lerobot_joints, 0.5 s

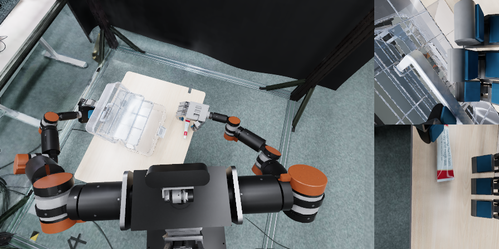R joints 135 -92 22 46 -23 27 -125, 441 -49 59, 4 1 -100, -79 -61 -4, 55, tips -99 -58 140, -111 -129 142, -84 -144 139, -57 -160 136. L joints -122 -45 -73 46 -92 -72 146, 511 435 128, -41 -87 28, -1 -31 -95, 0, tips -101 74 130, -86 94 121, -47 85 85, -23 101 74. Camera -9 -26 1222, 35 -1 -94, -4 -100 -1
{"right_j1.pos": 135.4, "right_j2.pos": -92.1, "right_j3.pos": 22.2, "right_j4.pos": 46.1, "right_j5.pos": -23.1, "right_j6.pos": 26.7, "right_j7.pos": -124.9, "right_grip.pos": 39, "right_thumb_x.pos": -99.3, "right_thumb_y.pos": -58.3, "right_thumb_z.pos": 140.4, "right_index_x.pos": -111.2, "right_index_y.pos": -128.9, "right_index_z.pos": 142.3, "right_middle_x.pos": -83.5, "right_middle_y.pos": -143.8, "right_middle_z.pos": 138.8, "right_ring_x.pos": -56.8, "right_ring_y.pos": -159.9, "right_ring_z.pos": 135.5, "left_j1.pos": -122.1, "left_j2.pos": -44.7, "left_j3.pos": -73.4, "left_j4.pos": 45.6, "left_j5.pos": -92.1, "left_j6.pos": -72.0, "left_j7.pos": 146.4, "left_grip.pos": 0, "left_thumb_x.pos": -100.9, "left_thumb_y.pos": 74.3, "left_thumb_z.pos": 129.6, "left_index_x.pos": -86.0, "left_index_y.pos": 94.1, "left_index_z.pos": 120.6, "left_middle_x.pos": -47.4, "left_middle_y.pos": 85.3, "left_middle_z.pos": 85.1, "left_ring_x.pos": -23.2, "left_ring_y.pos": 100.5, "left_ring_z.pos": 74.1}

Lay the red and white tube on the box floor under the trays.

{"right_j1.pos": 135.1, "right_j2.pos": -95.4, "right_j3.pos": 23.4, "right_j4.pos": 37.7, "right_j5.pos": -20.5, "right_j6.pos": 31.6, "right_j7.pos": -129.7, "right_grip.pos": 40, "right_thumb_x.pos": -99.4, "right_thumb_y.pos": -58.0, "right_thumb_z.pos": 140.6, "right_index_x.pos": -110.8, "right_index_y.pos": -128.3, "right_index_z.pos": 142.1, "right_middle_x.pos": -83.0, "right_middle_y.pos": -143.0, "right_middle_z.pos": 138.6, "right_ring_x.pos": -56.7, "right_ring_y.pos": -159.8, "right_ring_z.pos": 135.5, "left_j1.pos": -122.1, "left_j2.pos": -44.7, "left_j3.pos": -73.4, "left_j4.pos": 45.6, "left_j5.pos": -92.1, "left_j6.pos": -72.0, "left_j7.pos": 146.4, "left_grip.pos": 0, "left_thumb_x.pos": -100.8, "left_thumb_y.pos": 73.9, "left_thumb_z.pos": 129.9, "left_index_x.pos": -86.0, "left_index_y.pos": 94.1, "left_index_z.pos": 120.6, "left_middle_x.pos": -47.4, "left_middle_y.pos": 85.4, "left_middle_z.pos": 85.4, "left_ring_x.pos": -23.3, "left_ring_y.pos": 100.6, "left_ring_z.pos": 74.3}
